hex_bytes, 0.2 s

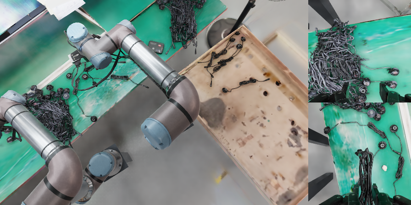R -295 1076 452, 0 100 -1, -50 1 86, 26. L -721 1112 145, 0 100 -1, -85 0 -53, 56. Camera 1508, 0 97 23, 100 0 0

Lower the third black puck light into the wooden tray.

800800800800800800FFF8008008008008008005CE
